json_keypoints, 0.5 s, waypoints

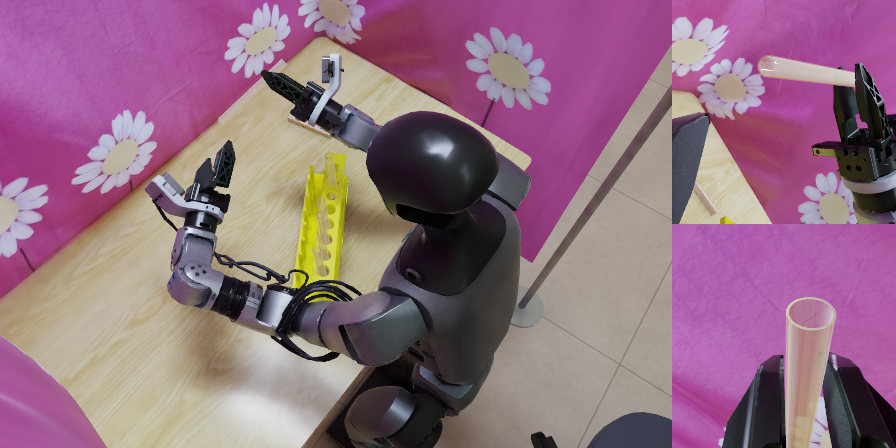R 405 -90 313, 93 21 31, 37 -58 -73, 14. L 385 55 263, 49 -85 18, -55 -15 82, 81. Camera -117 397 1027, 31 -41 -86, -78 -63 2
{"right": {"points": [293.7, -115.1, 275.7, 398.9, -80.4, 324.9, 411.4, -99.8, 300.5]}, "left": {"points": [325.9, 157.1, 241.5, 357.4, 47.5, 304.2, 413.0, 62.5, 221.6]}}

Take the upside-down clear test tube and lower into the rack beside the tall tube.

{"right": {"points": [246.2, -161.4, 288.5, 334.3, -79.9, 297.5, 346.1, -94.3, 290.2]}, "left": {"points": [291.8, 191.5, 225.1, 261.4, 65.1, 234.3, 351.3, 81.2, 189.3]}}
